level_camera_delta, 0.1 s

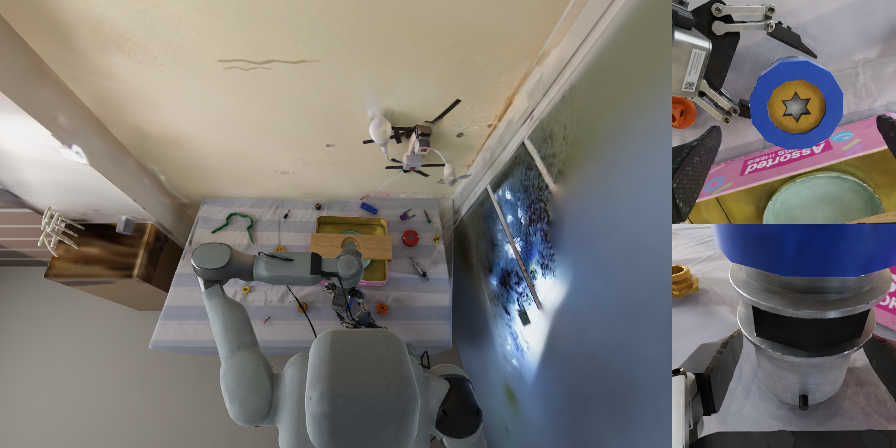R 8 1274 268, -65 34 68, 72 -1 69, 78. L 13 1157 265, 0 100 0, -96 0 30, 93. Camera 1293, -1 90 43, 100 1 0

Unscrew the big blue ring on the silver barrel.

R500500500500500500496 L500500500500500500499
